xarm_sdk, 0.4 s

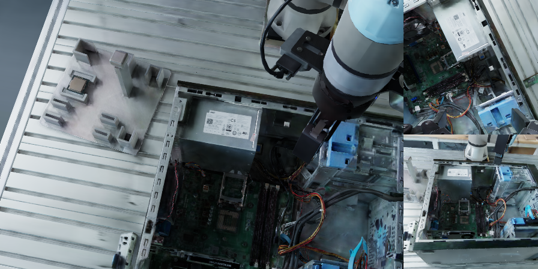R 382 26 257, 6 1 -100, -90 44 -5, 87. Camera 667 -99 896, -37 -7 -93, -19 98 0
arm.set_servo_cartesian([381.8, 26.0, 257.2, -177.3, 2.1, -115.8])
arm.set_gripper_position(849)

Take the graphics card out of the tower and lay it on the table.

arm.set_servo_cartesian([499.3, -72.1, 169.4, -173.2, 1.3, -97.3])
arm.set_gripper_position(850)
